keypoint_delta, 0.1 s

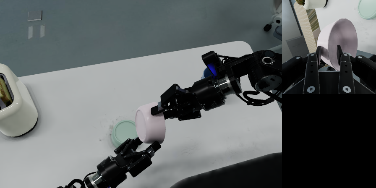R 47 607 270, -82 55 -13, 56 82 -11, 34. L 32 679 226, 78 -10 62, -35 75 56, 83. Camera 914, 0 88 47, 100 0 0

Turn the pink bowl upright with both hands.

R494470503498497510490490503 L516477503498459506467456511
